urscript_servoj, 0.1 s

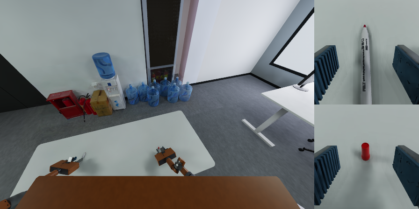R joints 107 -97 -122 -41 -31 8 37, 439 -27 54, 72 33 -62, 42 -91 1, 53. L joints -76 -51 116 -42 -1 -28 -39, 355 706 48, 70 -10 -71, -14 -99 0, 54. Torso joints 457. Base. Camera 59 0 1025, 71 0 -70, 0 -100 0
servoj([1.8671, -1.6938, -2.1311, -0.7082, -0.5363, 0.1462, 0.6538]) # right
rq_move(102) # right
servoj([-1.3316, -0.8967, 2.0203, -0.7247, -0.0140, -0.4913, -0.6748]) # left
rq_move(98) # left
set_torso([0.457])
set_base([0.000, 0.000, 0.0000])

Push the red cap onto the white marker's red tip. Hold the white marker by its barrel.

servoj([1.8847, -1.7048, -2.1205, -0.6720, -0.5465, 0.1324, 0.6609]) # right
rq_move(146) # right
servoj([-1.3598, -0.9105, 2.0328, -0.6930, -0.0132, -0.4893, -0.6765]) # left
rq_move(148) # left
